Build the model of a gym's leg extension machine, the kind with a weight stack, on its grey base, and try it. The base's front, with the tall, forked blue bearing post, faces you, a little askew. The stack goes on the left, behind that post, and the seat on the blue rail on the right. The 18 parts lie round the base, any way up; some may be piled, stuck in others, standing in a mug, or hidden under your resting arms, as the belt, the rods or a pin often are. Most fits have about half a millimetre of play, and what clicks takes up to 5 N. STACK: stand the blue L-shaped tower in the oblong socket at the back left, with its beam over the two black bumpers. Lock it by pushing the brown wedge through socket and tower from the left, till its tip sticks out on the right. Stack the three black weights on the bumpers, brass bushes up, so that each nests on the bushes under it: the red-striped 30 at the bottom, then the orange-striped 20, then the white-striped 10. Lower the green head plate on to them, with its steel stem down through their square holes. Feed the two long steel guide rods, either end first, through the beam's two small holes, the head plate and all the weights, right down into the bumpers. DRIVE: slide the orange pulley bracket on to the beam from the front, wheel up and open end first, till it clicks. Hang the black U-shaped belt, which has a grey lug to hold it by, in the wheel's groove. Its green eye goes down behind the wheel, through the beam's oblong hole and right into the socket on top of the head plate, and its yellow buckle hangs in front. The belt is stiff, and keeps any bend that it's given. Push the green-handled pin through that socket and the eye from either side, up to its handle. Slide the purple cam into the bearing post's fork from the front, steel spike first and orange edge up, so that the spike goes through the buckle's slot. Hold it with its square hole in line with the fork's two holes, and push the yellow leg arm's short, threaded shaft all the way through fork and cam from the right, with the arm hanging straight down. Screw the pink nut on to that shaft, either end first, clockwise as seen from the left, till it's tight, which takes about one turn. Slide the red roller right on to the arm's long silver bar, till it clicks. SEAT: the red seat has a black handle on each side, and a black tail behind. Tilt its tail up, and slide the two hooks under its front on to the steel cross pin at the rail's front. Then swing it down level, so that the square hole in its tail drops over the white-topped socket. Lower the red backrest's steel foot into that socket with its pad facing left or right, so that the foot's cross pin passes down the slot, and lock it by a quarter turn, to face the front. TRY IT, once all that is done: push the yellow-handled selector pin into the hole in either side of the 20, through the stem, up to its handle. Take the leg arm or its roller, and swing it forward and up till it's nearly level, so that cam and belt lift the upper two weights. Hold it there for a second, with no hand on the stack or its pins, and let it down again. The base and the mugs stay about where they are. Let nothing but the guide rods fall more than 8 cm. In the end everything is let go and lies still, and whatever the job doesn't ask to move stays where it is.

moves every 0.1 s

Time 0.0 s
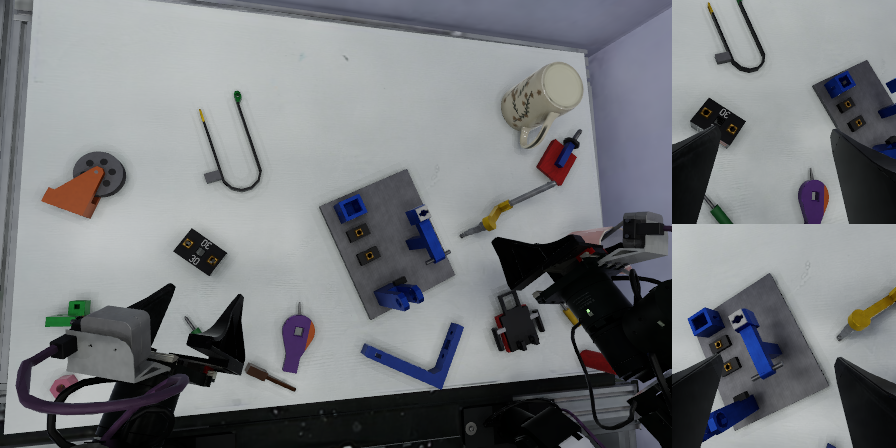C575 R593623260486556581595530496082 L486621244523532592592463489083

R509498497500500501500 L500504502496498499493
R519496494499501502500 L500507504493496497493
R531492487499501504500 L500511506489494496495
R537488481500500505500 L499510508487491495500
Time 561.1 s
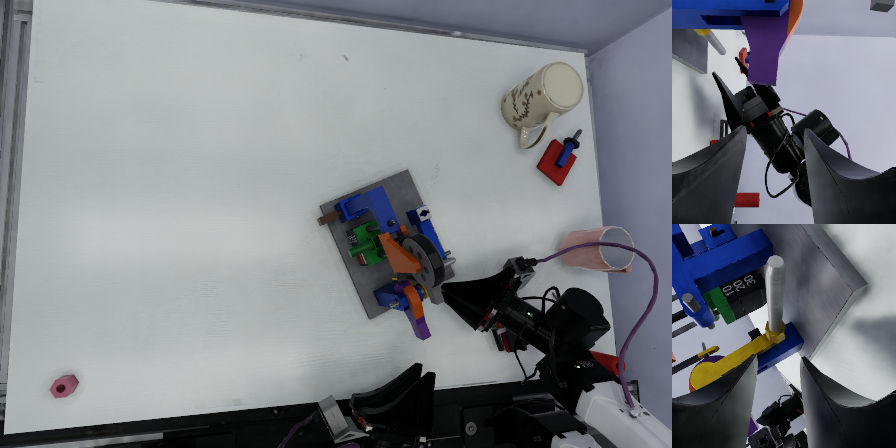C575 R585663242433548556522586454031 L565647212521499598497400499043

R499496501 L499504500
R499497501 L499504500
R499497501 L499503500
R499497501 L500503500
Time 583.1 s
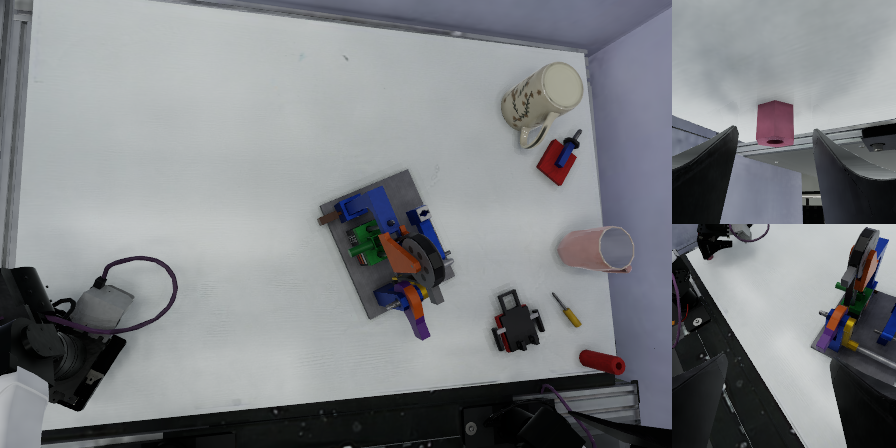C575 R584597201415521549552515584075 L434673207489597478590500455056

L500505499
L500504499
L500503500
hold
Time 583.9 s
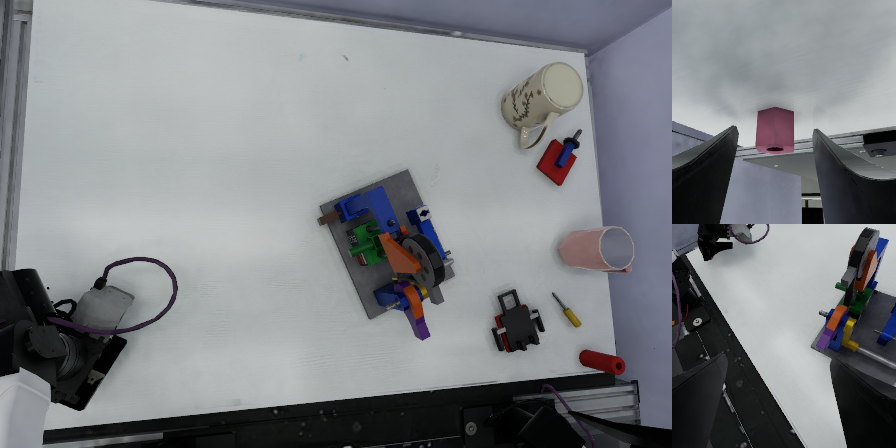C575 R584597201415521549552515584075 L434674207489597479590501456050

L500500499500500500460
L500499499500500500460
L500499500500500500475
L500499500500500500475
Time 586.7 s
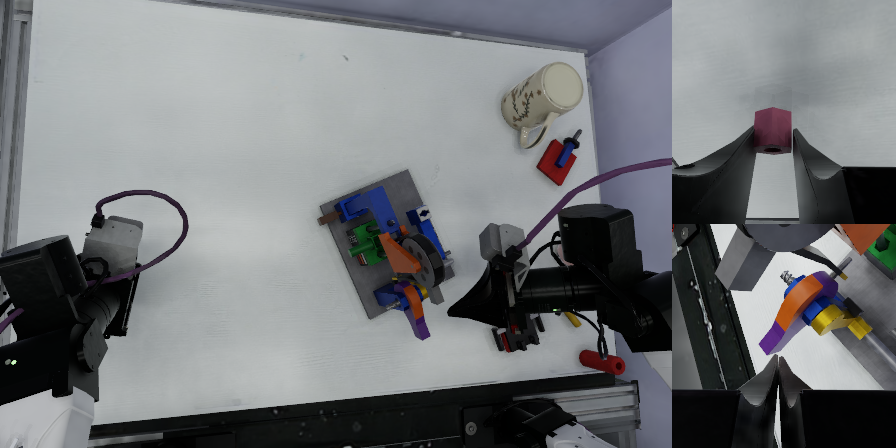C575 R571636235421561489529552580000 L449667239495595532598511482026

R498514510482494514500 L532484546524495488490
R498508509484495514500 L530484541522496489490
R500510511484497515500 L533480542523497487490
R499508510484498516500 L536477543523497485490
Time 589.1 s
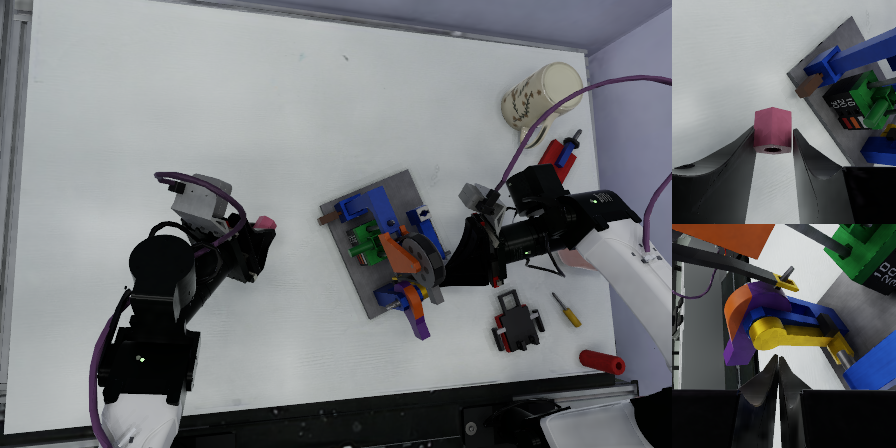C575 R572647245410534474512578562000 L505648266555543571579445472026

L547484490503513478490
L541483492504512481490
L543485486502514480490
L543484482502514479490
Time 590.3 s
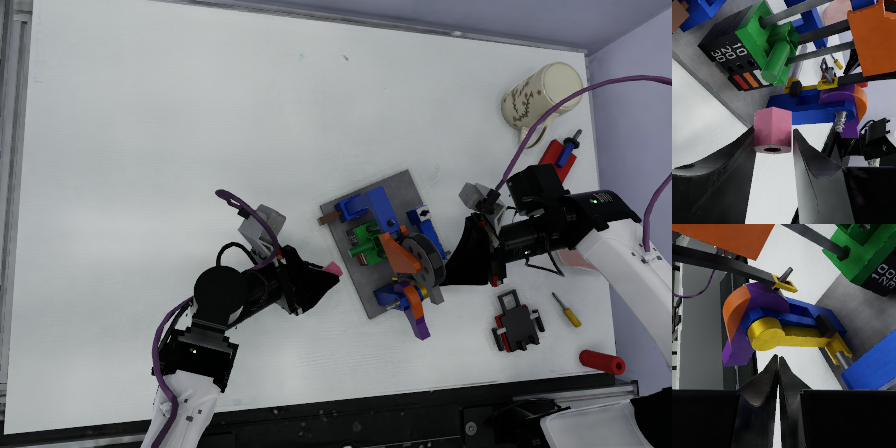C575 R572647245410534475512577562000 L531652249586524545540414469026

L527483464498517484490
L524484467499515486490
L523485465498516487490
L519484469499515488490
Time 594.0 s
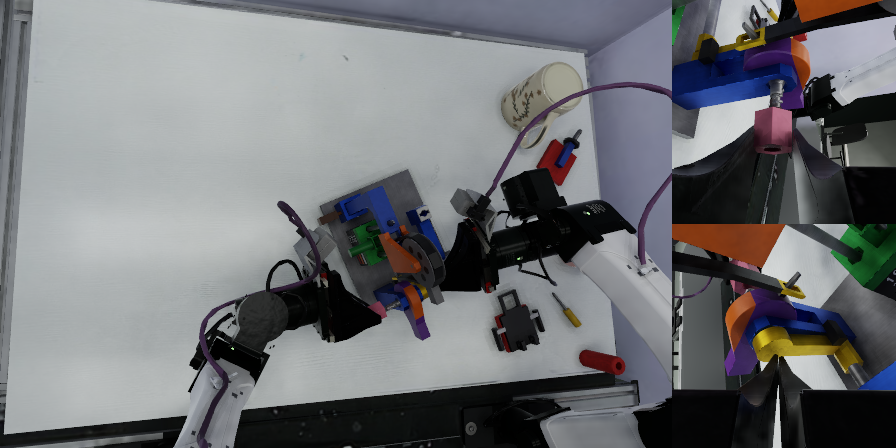C575 R569647243410536474513578562000 L548648234598508521514406470026

R494498500
R495498501
R496499501
R496499500
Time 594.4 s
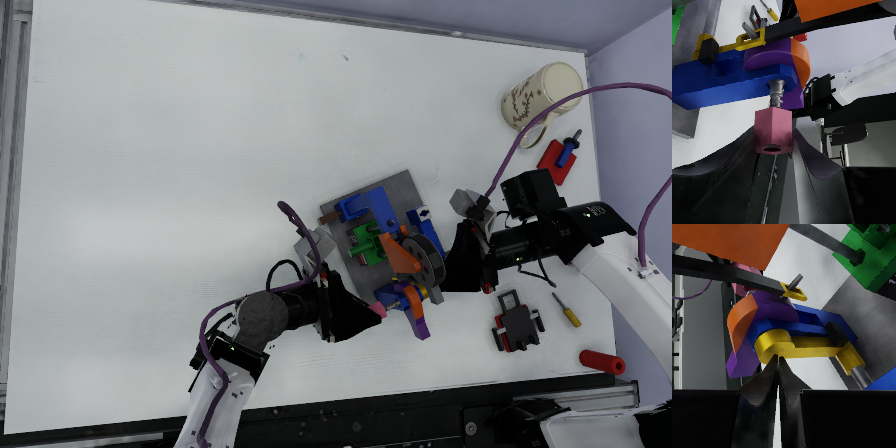C575 R568647243410536475514578561000 L548648234598508521514406470026

R497499500
R497498500
R498498500
R498498501
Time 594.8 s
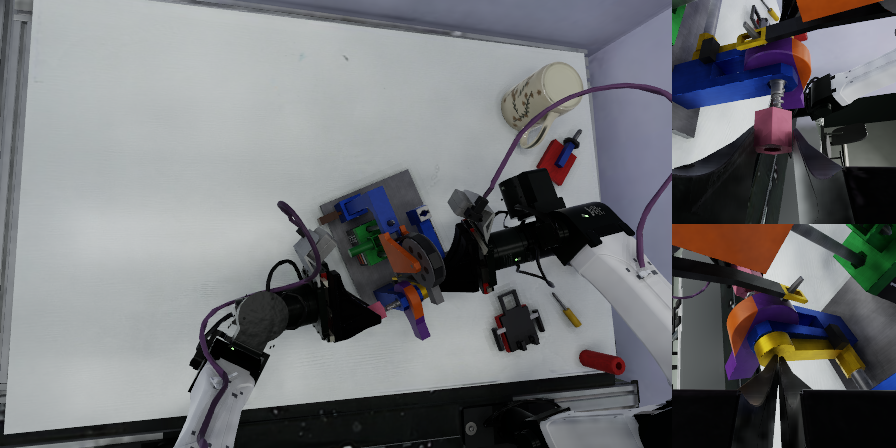C575 R568647242410536474513577562000 L548648234598508521514406470026

R499498501
R499498500
R499498500
R499498500
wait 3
L502499500
L504498501501500501490
L505498502
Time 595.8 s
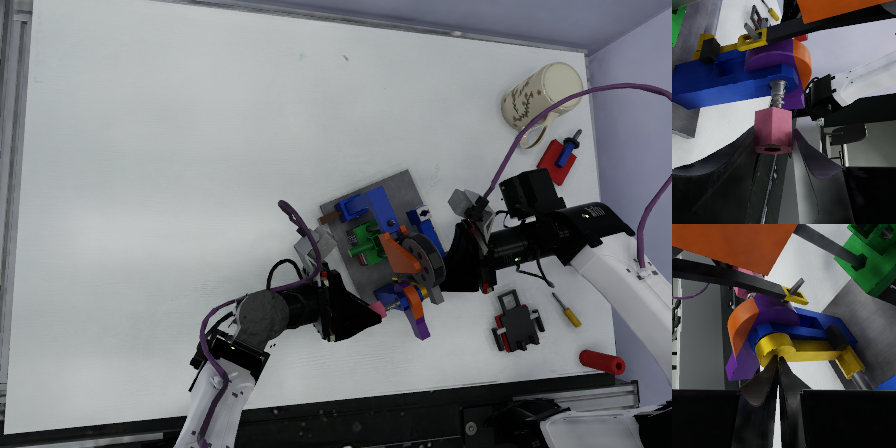C575 R568647243410535474513577562000 L548648235598509520515406470026

L505498503
L505498502
L504498502
L504499502
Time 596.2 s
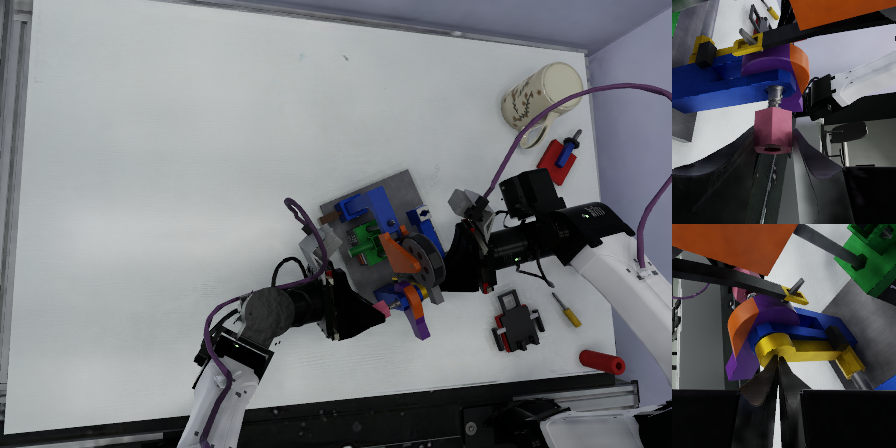C575 R568647243410535474513577562000 L549647235598509519515406470026

L504499503
L503500503
L503501503
L504501503
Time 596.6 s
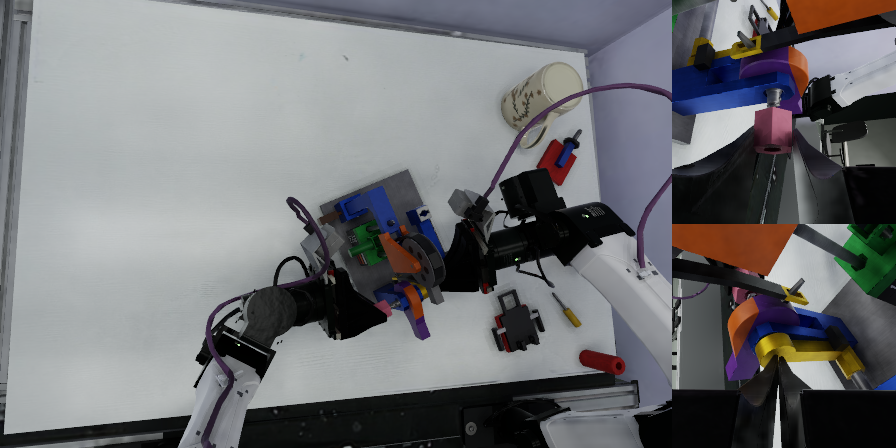C575 R568647243410535474513577562000 L550647235598509519515406470026

L505500502
L505499504
L506500504
L504500504
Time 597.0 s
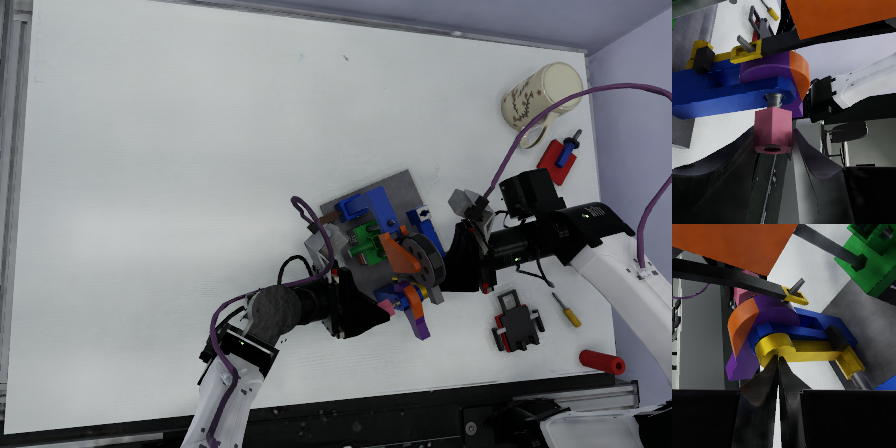C575 R568647243410535475513577563000 L551648235598509519515406470026

L503500503
L501499503
L501499502
L501499502
L501499502
L501499502
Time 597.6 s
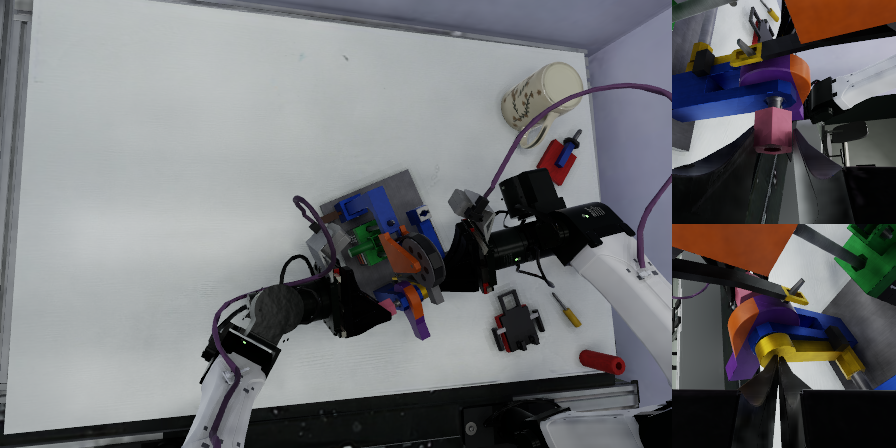C575 R568647243410535475513577563000 L552648235598509519515406470026

L500499502
L500499502
hold
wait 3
L501499502505499502506
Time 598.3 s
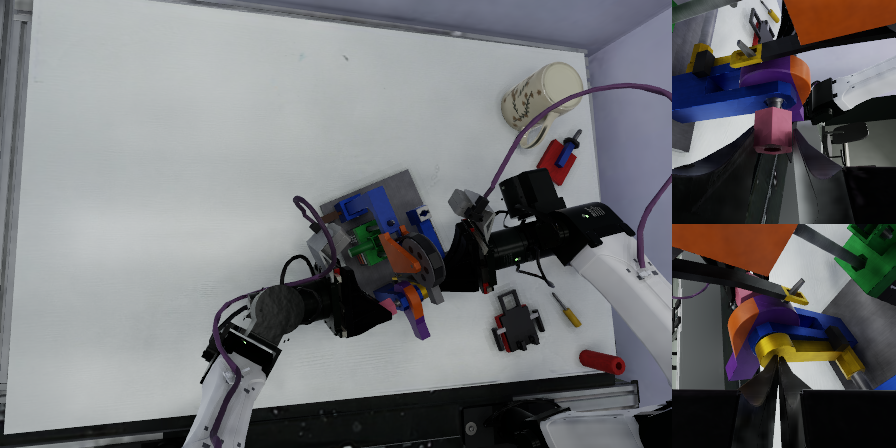C575 R568647243410535475513577563000 L552648236598509519515406470026

L503499502510499504500
L503499502516499507500
L503499502520499509500
L503499502523499511500
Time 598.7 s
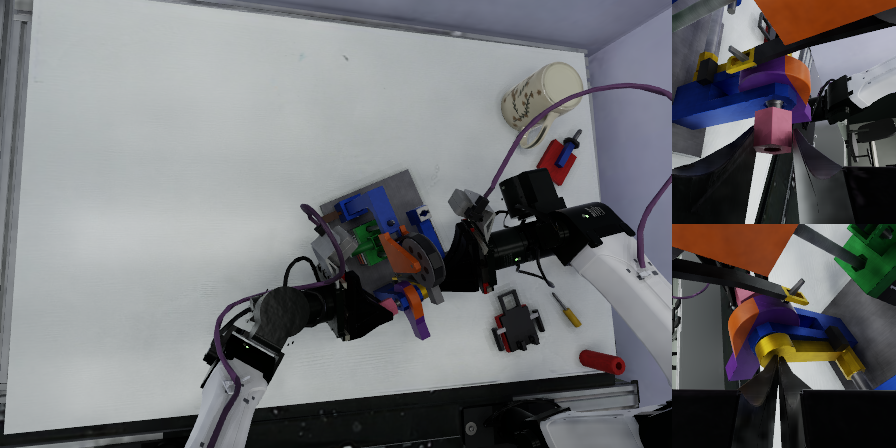C575 R568647243410535475513577563000 L552648236597512521520412457026

L503499502525499511500
L503499502526499512500
L503499502527499512500
L503499502527499512500
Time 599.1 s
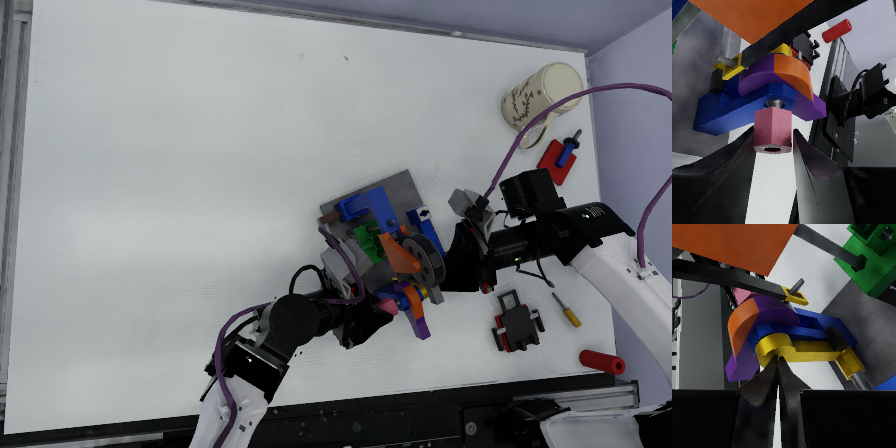C575 R568647243410535475513577563000 L553647236595517525529427438026

L503499502527499512500
L503499502527500512500
L503499501527500512500
L503499501527500512500
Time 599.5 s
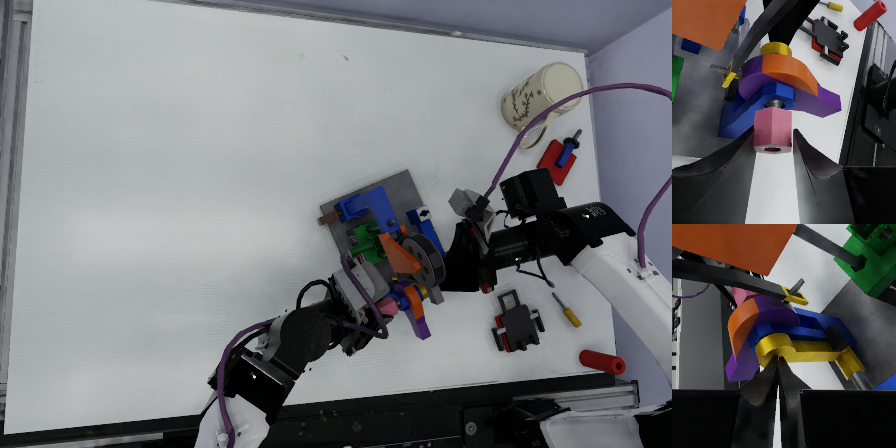C575 R568647243410535475513577563000 L553647235593521530536449422026

L503499501528499512500
L503499501528499512500
L503499501528500512500
L503500500528500512500
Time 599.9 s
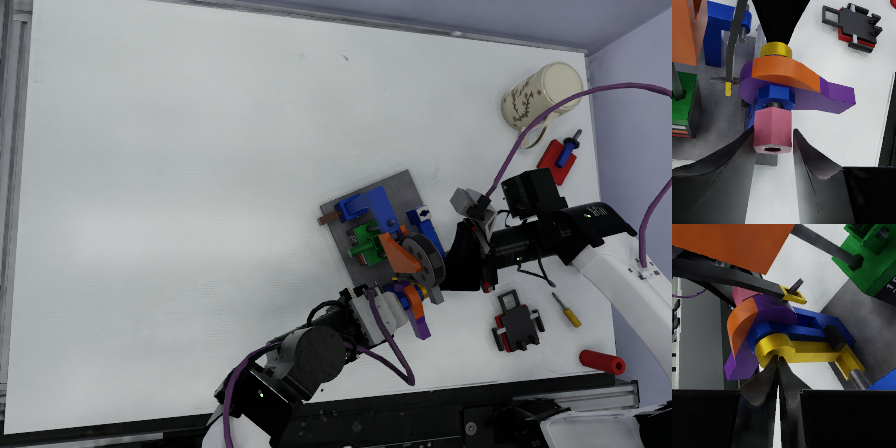C575 R568647243410535475513577563000 L553647235590524536541475412026

L502500500528500511500
L502500500528500511500
R498500498 L501500500527500511500
R497500498 L501500499527500511500
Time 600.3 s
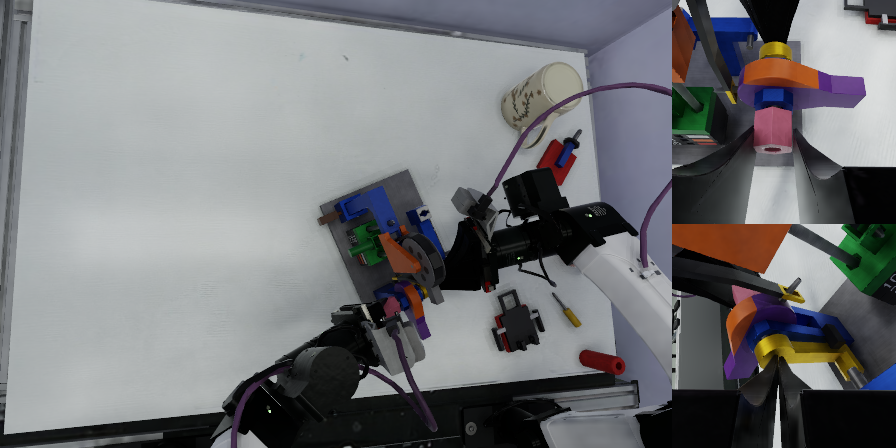C575 R568647243410535476513577563000 L554647235587526542542503410026

R497500498 L501500499527500510500
R497500498 L501500499528500510500
R497500498 L501501499528501510500
R497500498 L501501499527501510500
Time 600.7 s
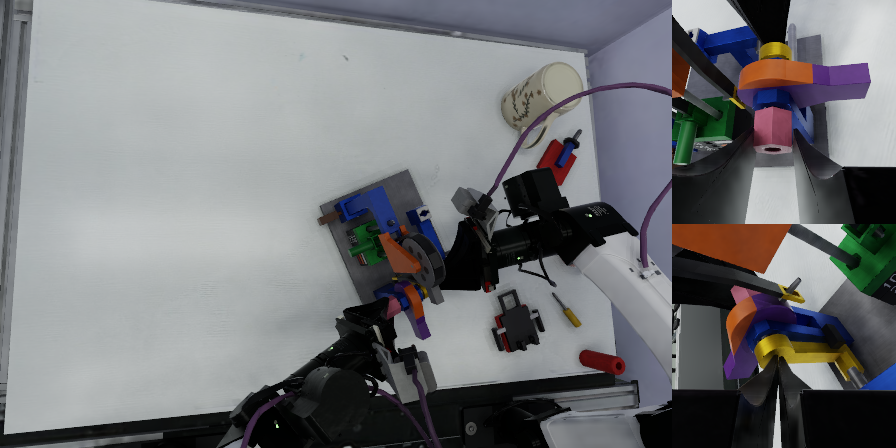C575 R568647243410535476513577563000 L554647235584525548540531414026

R497500498 L501501499527501509500
R497500498 L501501499527501509500
R497500498 L501501499527501509500
R497500498 L501501499527501509500
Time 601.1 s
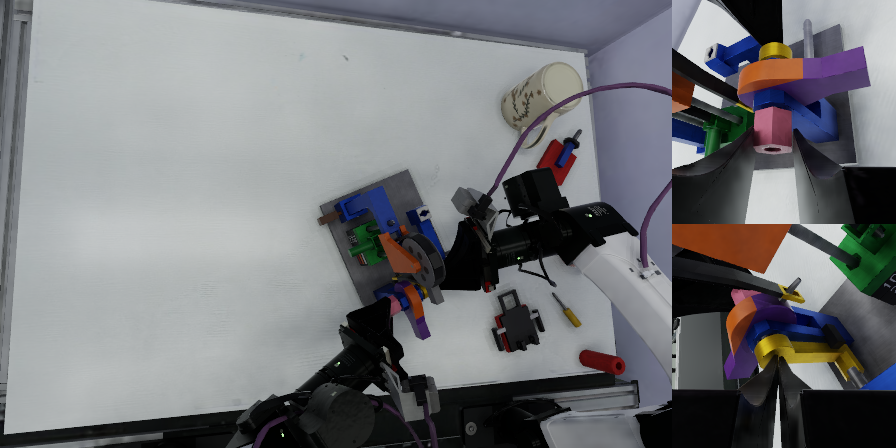C575 R568647243410535476513577563000 L554647235581521554535556425026

R497500498 L501501499526501509500
R497500498 L501501499526502509500
R497500498 L501501499526502510500
R497500498 L501501499526502510500
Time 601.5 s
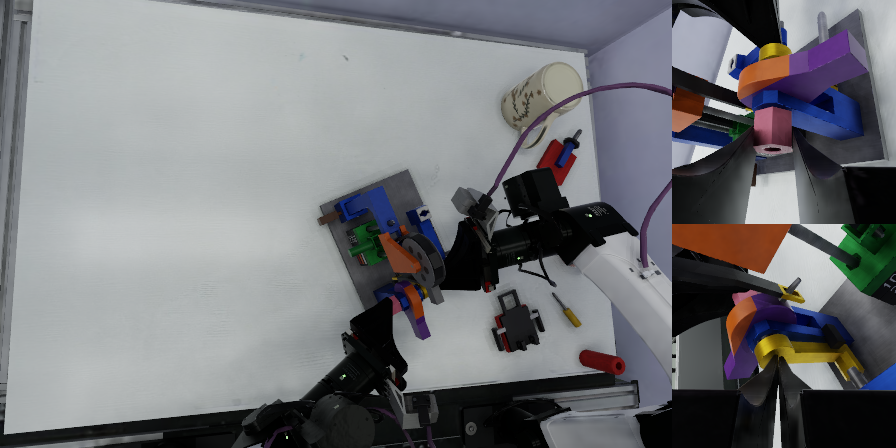C575 R568647243410535476513577563000 L554647235579516559527577442026

R497500498 L501502499526502510500
R497500498 L501502498526502510500
R497500498 L502502498525502510500
R497500498 L502502498524503510500
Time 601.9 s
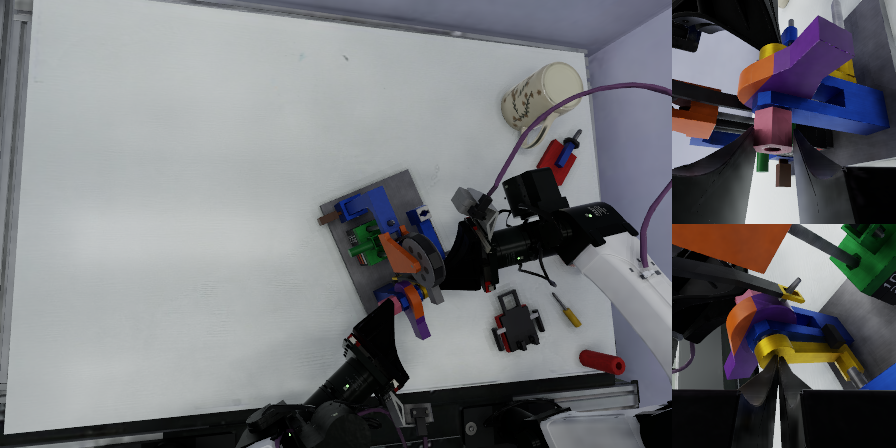C575 R568647243410535476513577563000 L555647235577510563517592464026

R497500498 L502502498523503510500
R497500498 L502501498519503508500
R497500498 L501501498515503506500
R497500498 L501501498509503504500
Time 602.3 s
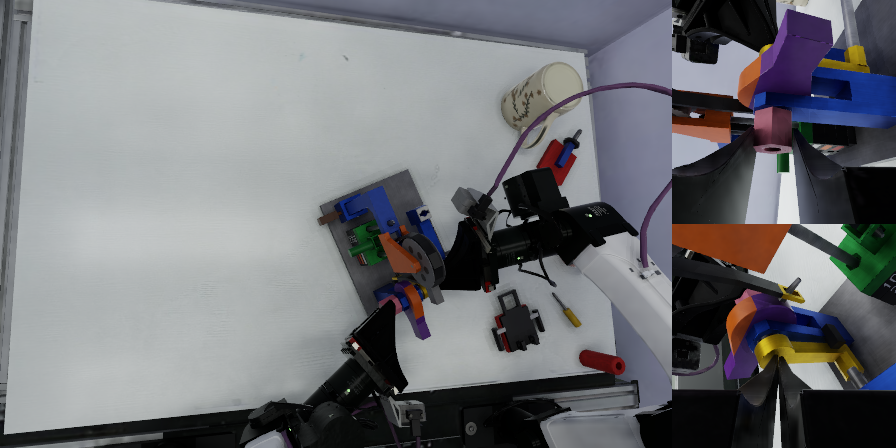C575 R568647243410535476513577563000 L555647235577505564508598483026

R497500498 L501501498504503502500
R497500498 L501501497501503500500
R497500498 L502502497500503499500
R497500498 L502502497500503499500
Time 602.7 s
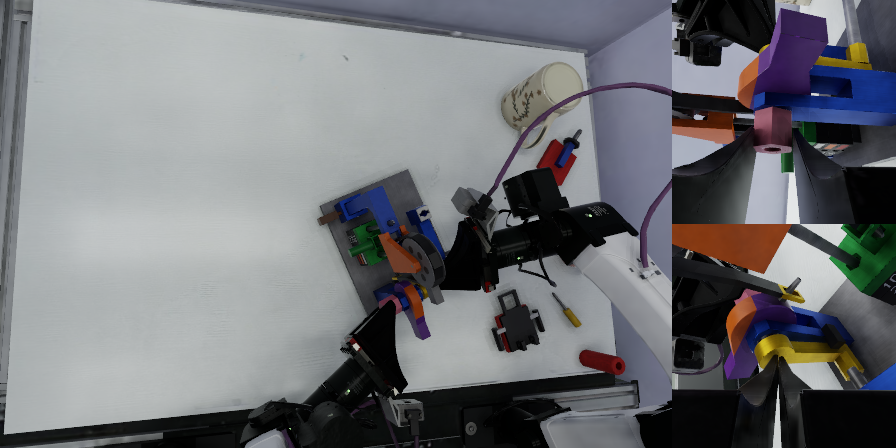C575 R568647243410535476513577563000 L555647235577505564506599485026

R497500498 L502502497500503499500
R497500498 L501501498499503499500
R497500498 L501502498499503499500
R497500498 L501502498499503498500
R497500498 L502502497499503498500
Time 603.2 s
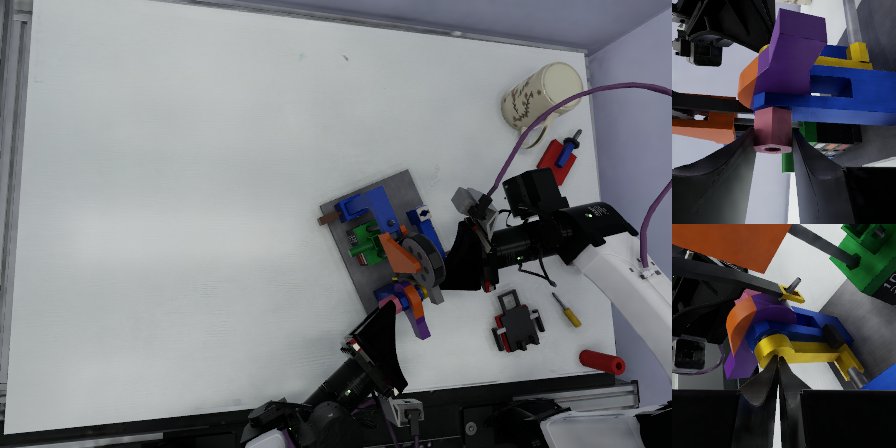C575 R568647243410535476513577563000 L555647235577504564506599486026

R497500498 L501502497499503498500
R497500498 L501502498499503499500
R497500498 L501501498499503499500
R497500498 L501502498499503499530
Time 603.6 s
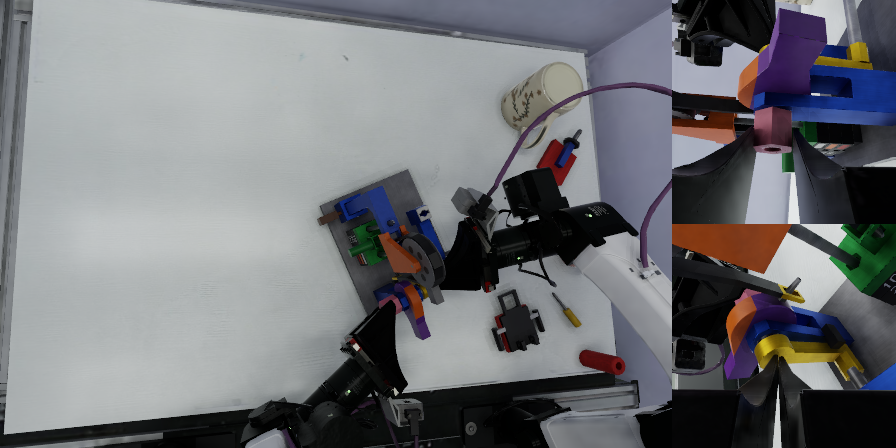C575 R568647243410535476513577563000 L555647235577504564506599486029

R497500498 L501502498499503499530
R499501499 L502502497498503498524
R501503500 L501502497498503498500
R501503500 L500501500494503497500
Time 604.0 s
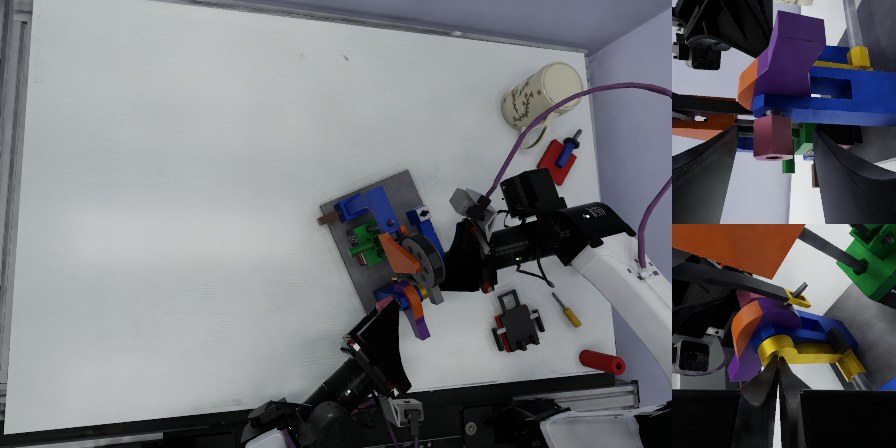C575 R567646243409534475511577563000 L555647235577504564506599486056

R501503500 L500499502489502495500
R501503500 L499499502482502492500
R501502500 L500496502477502489500
R501502500 L502497500473503487500
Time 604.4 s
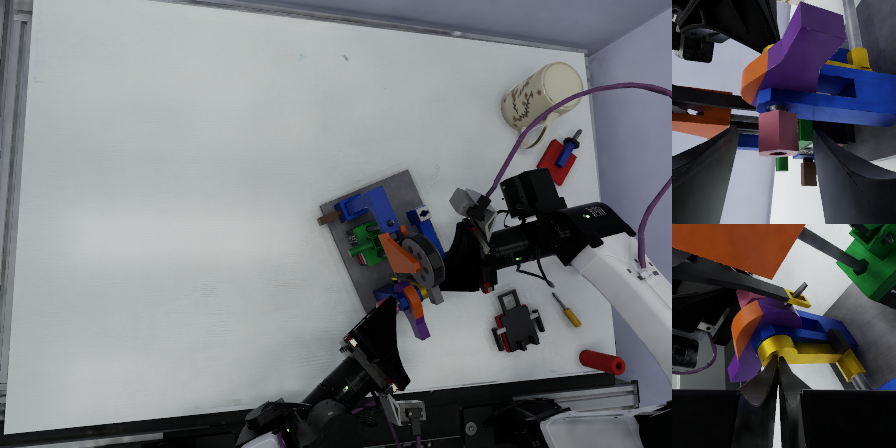C575 R567646243409534475511577563000 L554646236577507563512596475056

R501502500 L503502499471503487500
R501502500 L503507498469503488500
R501502500 L503509497468503488500
R501502500 L503507497468503488500
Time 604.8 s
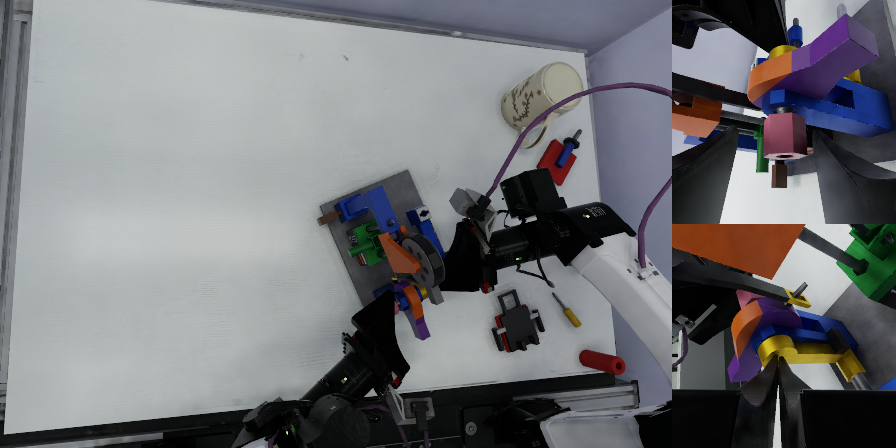C575 R567646243409534475511577563000 L554646237578513561523585453056

R501502500 L502505497468503487500
R501502500 L502504496469503487500
R501502500 L503504495469503487500
R501502500 L503504494469504487500
